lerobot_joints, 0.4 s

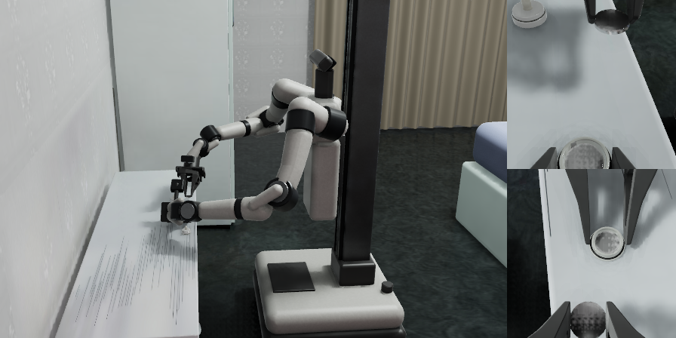R joints -17 53 -27 -122 16 28 -54, 485 -63 55, 11 74 -67, 99 -14 1, 18. L joints -21 31 -31 -85 12 -4 -72, 511 10 11, -12 -89 -45, -99 14 -1, 28. Torso joints 243. Base. Camera 415 1811 826, -8 -94 -34, -100 8 0
{"right_j1.pos": -16.7, "right_j2.pos": 53.4, "right_j3.pos": -27.2, "right_j4.pos": -122.0, "right_j5.pos": 15.7, "right_j6.pos": 28.2, "right_j7.pos": -54.3, "right_grip.pos": 20, "left_j1.pos": -21.3, "left_j2.pos": 31.2, "left_j3.pos": -30.9, "left_j4.pos": -85.4, "left_j5.pos": 11.6, "left_j6.pos": -3.5, "left_j7.pos": -71.9, "left_grip.pos": 31, "t1.pos": 243.0, "forward.pos": 0.0, "left.pos": 0.0, "turn_left.pos": 0.0}

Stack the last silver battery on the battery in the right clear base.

{"right_j1.pos": -17.2, "right_j2.pos": 49.5, "right_j3.pos": -30.1, "right_j4.pos": -122.5, "right_j5.pos": 13.5, "right_j6.pos": 30.8, "right_j7.pos": -52.6, "right_grip.pos": 17, "left_j1.pos": -21.3, "left_j2.pos": 31.2, "left_j3.pos": -30.9, "left_j4.pos": -85.4, "left_j5.pos": 11.6, "left_j6.pos": -3.5, "left_j7.pos": -71.9, "left_grip.pos": 26, "t1.pos": 243.0, "forward.pos": -0.1, "left.pos": 0.0, "turn_left.pos": 0.0}
